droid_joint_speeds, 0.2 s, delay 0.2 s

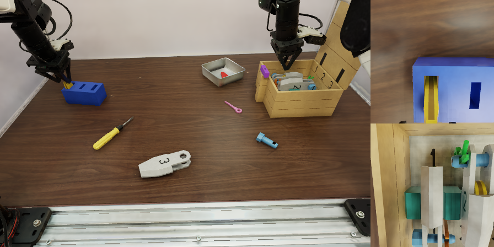R joints 17 140 137 -88 12 107, 455 -296 102, 5 -21 -98, -100 0 -5, 31. L joints 1 112 89 -52 3 12, 429 400 88, 25 -5 -97, -19 -98 1, 31. Camera -215 10 454, 75 1 -66, -1 -100 -3

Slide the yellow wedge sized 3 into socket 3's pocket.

[0.00, 0.00, 0.00, 0.00, 0.00, 0.00, 0.65, 0.00, 0.00, 0.00, 0.00, 0.00, -0.01, 0.66]
